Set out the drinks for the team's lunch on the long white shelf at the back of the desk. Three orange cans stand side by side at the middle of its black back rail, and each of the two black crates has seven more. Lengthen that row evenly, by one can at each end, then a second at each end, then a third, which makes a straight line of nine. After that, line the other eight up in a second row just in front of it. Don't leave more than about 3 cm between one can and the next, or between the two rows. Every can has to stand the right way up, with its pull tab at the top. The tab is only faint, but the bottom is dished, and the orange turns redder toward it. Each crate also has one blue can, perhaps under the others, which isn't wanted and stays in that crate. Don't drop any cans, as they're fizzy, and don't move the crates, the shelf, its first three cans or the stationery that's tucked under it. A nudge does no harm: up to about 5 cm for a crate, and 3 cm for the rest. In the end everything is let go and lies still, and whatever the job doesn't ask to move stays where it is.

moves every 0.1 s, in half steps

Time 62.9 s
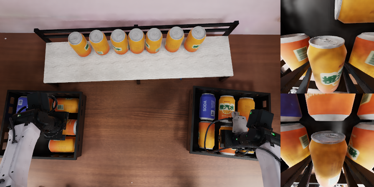C579 R589700237498600493599501487065 L416699252504600494505506600066

R511406528517500494490 L481406532517500504490
R511428528517500494490 L485424529517502504490
R508446525515500494490 L489440521517502504490
R508450523515500494490 L489448520516502504490
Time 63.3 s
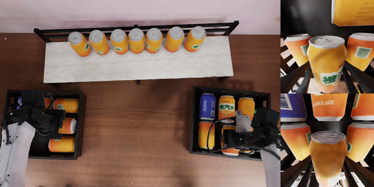C579 R589695238498600493599501487065 L415694254504600494506505600066

R508452525517500494490 L489450520516500504490
R511452526517500494490 L489450520516500504490
R511452526517500494490 L489450521517500504490
R509452527517500494490 L490456519516500504490
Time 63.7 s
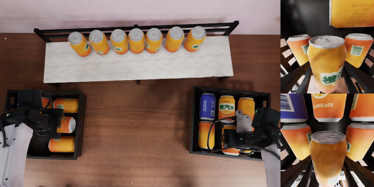C579 R589694238498600494599501487065 L414692255504600497506503600066

R508458523515500494490 L495472512509500504490
R503474512509500496490 L497490505
R501490504
hold
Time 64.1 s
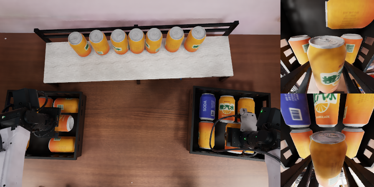C579 R590689241501600500599499487065 L414688256502600502506498600066

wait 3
R497494519506500500490 L496496516505504505490
R495488536512498499490 L492488531512506507490
R493480560520498499490 L492478556519514516490
R487478576527496499490 L491470577526520520490
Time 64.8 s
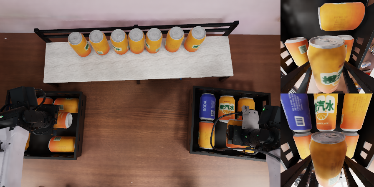C579 R591686246504600507599497487065 L412685262500600509508491599066

R482484567523498502490 L493478562520518520490
R478486568522498505490 L497482561518520522490
R478486576524498506490 L495482567519522524490
R480486575524498506490 L494482566518520522490
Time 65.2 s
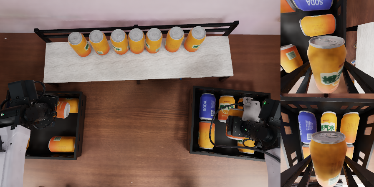C579 R590681257506598521599497489065 L411680272492597524519478596066

R479488578524498506490 L495482567517520525490
R475494581525498508490 L498490565515520525490
R476494583522496507490 L501492566515520525490
R475492585525496508490 L501486566517520527490
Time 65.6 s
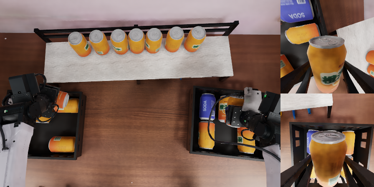C579 R589677268506593536599497490065 L411676282485592536530470590066

R476490591529496507490 L501480568520520528490
R476492583525496508490 L502480564519520526490
R474490583525496508490 L503480561520520528490
R473490588529494507490 L503480559520522530490
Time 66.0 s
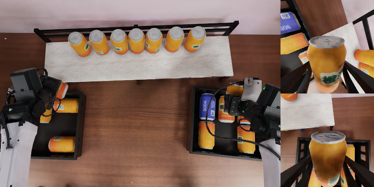C579 R588673281506586550600498491065 L411671293480584550542461582066

R475492581527494508490 L504486548515518527490
R473490579527494508490 L508492539513520528490
R473484586529494507490 L508494539514520529490
R472486575525494508490 L509502529511518526490
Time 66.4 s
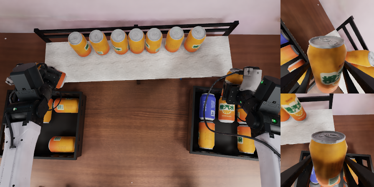C579 R586670293505577563600499493065 L412665302476574563555456571066

R470482576527494508490 L510508524509520529490
R472478582533494506490 L512502530516522531490
R474482569526494506490 L510498522513518528490
R469490564525492508490 L514502523514520529490
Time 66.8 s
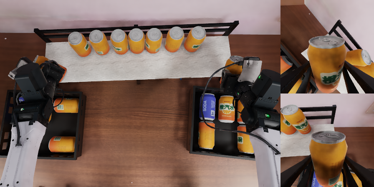C579 R584665303505566575600499495065 L412663308475564573567456561066

R469490570531492507490 L516504531519522532490
R466496575535490507490 L522504538524528535490
R461512566531490508490 L526516537520530536490
R459528558529488509490 L524526535516530537490
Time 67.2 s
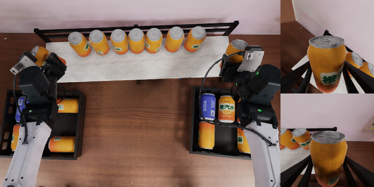C579 R583656316504544590600498497065 L413658315475544586580459544066

R460542554525488508490 L522532538516532537490
R459552550523488509490 L516538537514530538490
R459550550525488508490 L511540534514530538490
R459544548527488508490 L504538532516530537490
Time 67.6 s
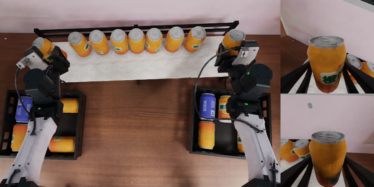C579 R580654326500523597600498500065 L415656323481525595591469526066

R461540547527488508490 L493534529518528537490
R461538549526490506490 L495530528518528537490
R464532553526490506490 L506528531518530539490
R466532552524490504490 L520524536520530538490
